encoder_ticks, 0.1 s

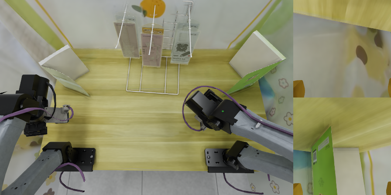R joints 46 69 37 -50 47 -94, 219 -279 107, 59 -45 -67, 65 75 7, 69. L joints 1 54 48 -80 -28 82, 130 411 154, 6 47 -88, -98 -14 -14, 69. Camera 3 0 749, 33 2 -94, 1 -100 -2
2573,2836,2466,1479,2587,974,69,2057,2664,2595,1140,1726,2976,69

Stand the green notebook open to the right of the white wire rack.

2633,2700,2442,1332,2590,943,70,2057,2664,2595,1140,1726,2976,70
